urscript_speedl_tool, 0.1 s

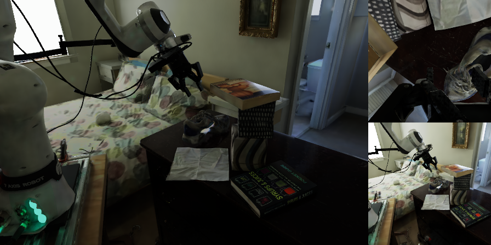R 25 287 861, 47 88 -11, -80 47 37, 56. Camera 525, -2 44 90, 100 6 0

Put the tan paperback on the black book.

speedl(in_tool([0.095, -0.074, -0.036, 0.62, -0.22, -0.26]), a=5)
rq_move(76)
